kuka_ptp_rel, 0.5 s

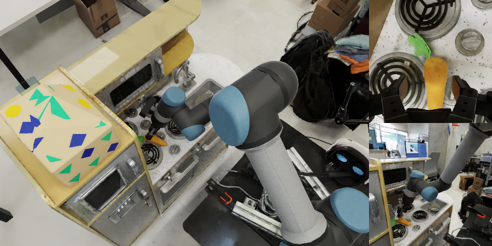R joints -186 -40 101 -165 -74 -25, 695 127 160, 28 25 -93, 37 -92 -13, 55. Camera 181 439 1226, 36 -36 -86, -71 -71 0

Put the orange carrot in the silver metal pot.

PTP_REL {A1 0.20, A2 3.39, A3 -6.83, A4 9.81, A5 -0.51, A6 -0.34}
GRIP(55.3)
